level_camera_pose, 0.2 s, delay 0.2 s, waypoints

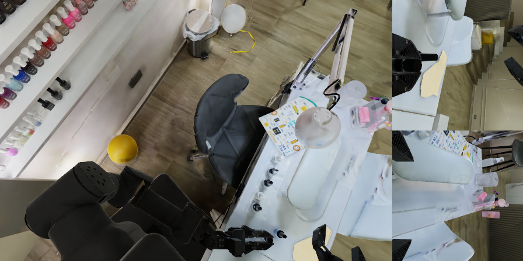R 462 767 -147, 47 56 68, 82 0 -57, 108. L 276 913 -198, 98 20 -5, -5 0 -100, 20. Camera 977, 0 97 24, 100 0 0
R616692213547556568582500443108 L569728201598520495495500400020

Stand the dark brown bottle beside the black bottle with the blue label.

L569728200598520495494500400046
